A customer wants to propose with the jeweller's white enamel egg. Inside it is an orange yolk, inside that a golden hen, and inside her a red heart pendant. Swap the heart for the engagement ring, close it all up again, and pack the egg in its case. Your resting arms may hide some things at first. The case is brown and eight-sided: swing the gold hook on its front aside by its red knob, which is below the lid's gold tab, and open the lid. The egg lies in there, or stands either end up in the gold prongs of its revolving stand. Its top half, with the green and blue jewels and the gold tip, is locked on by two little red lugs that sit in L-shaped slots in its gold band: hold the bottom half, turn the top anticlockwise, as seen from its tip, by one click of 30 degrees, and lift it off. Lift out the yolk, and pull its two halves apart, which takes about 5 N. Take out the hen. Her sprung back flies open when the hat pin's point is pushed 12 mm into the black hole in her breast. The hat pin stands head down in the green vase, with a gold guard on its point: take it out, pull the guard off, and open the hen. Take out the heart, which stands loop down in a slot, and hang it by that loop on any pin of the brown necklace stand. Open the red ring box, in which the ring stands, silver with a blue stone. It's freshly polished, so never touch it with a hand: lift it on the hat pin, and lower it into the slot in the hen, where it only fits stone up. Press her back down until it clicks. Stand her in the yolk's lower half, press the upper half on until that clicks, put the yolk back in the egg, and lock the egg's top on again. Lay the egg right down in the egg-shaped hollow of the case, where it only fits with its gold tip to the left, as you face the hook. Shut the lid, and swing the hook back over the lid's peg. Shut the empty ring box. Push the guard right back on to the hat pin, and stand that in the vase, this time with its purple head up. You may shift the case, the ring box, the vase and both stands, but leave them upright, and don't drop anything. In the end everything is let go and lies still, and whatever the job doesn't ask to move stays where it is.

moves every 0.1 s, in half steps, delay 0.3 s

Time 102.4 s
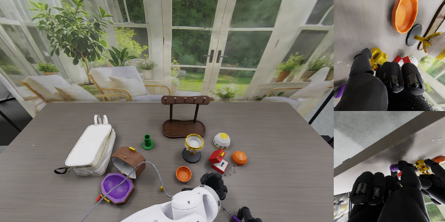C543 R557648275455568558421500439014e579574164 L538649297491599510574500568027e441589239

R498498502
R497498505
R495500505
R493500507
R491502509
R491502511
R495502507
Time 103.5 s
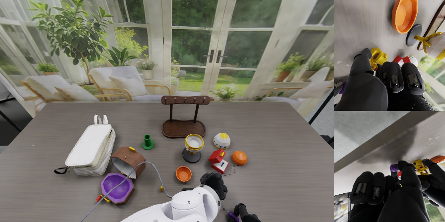C543 R555648278455568558421500439014e578576166 L538649297491599510574500568027e441589239

R493496509
R495496507
R495496505 L501500496
R495494505 L501500496
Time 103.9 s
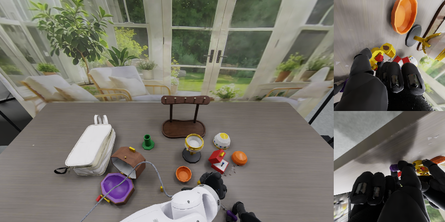C543 R554649279456569557421500439014e578577167 L538649298491599510573500568027e441589239

R495494505 L501500496
R495494505 L501500496
R495494505 L501500496
R495496505 L501500496
R495496505 L501500496
R495494505 L503500495
R497494505 L503500495
R497494505 L503500495
R495496505 L503500495
R504496497500496500490 L503500495
R511496490498494498490 L503500495
R518498485497496496490 L503500495
R522502483495496497490 L503500495
R528500472 L501500496
R537496462498498500490
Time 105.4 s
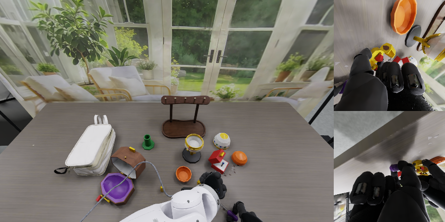C543 R555648278455570556422500437014e580575166 L538649298491599510573500568027e441589239

R551484459499496504490
R561474463497494505490
R558474470496494503490
R549484505498494502490 L500500500500512500490
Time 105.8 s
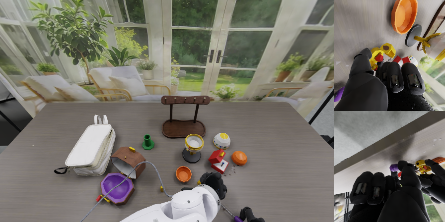C543 R561647273452569554424498435014e585570164 L538649297491599510573500568027e441589239

R548490538498494502490 L500500500500522500490
R550488556500494500490 L497500505502524502490
R541492563 L495500507502524502490
R532500570502498500490 L493500507500524502490
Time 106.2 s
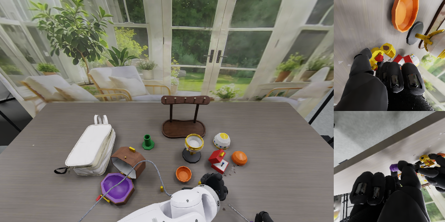C543 R570643273447568550427494432014e591564163 L539649297492599510579500562027e439588240

R526502573504496499490 L493500509502522502490
R522504574504496499490 L493500511502522502490
R519508574504498499490 L493500511502524502490
R517506574504498497490 L491500511502524502490
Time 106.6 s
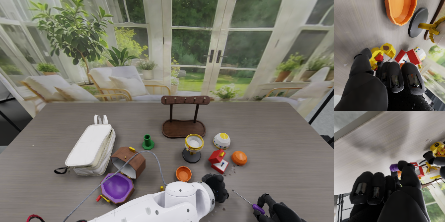C543 R577642286446568550429495430014e595567171 L539649296494599511588500547027e436586245

R514506569506496497490 L492500513502528502490
R510506557508496497490 L492500513502528502490
R509508537 L492500515504520501490
R506504515 L492500515504522501490
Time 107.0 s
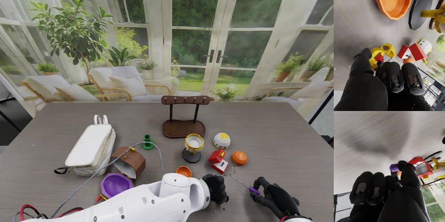C543 R579644300445567550431497428014e595573180 L539649295497599512596500528027e434583249

R503502504 L492500513502532502490
R502504498 L492500513502520502525
R502504498 L494500515505504503525
R502502498 L497500510504500501521
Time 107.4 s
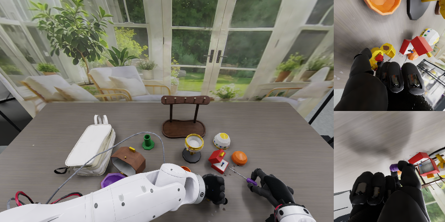C543 R580644305445566551432500427014e595576185 L538649295500599512600499508027e434579253

L503494508
L503494508
L505492509
L505492507
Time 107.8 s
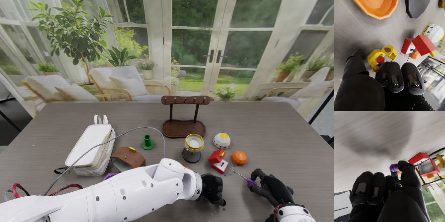C543 R580644305445566551432500427014e595576185 L537650296499599513600501506045e434578256

L503482506
L502472502
L502476502
L502480502498500500500
